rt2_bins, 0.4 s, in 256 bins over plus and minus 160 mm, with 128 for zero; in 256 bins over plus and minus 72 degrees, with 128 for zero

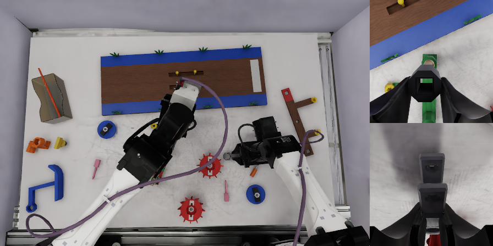R 304 -195 23, -8 11 -99, -99 -10 7, 14. L 428 5 176, 66 -24 -71, -35 -94 -1, 26. Camera 310 -6 841, 13 -1 -99, 0 -100 1

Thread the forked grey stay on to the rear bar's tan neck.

0 125 129 122 128 129 129 255 128 128 128 128 128 128 213
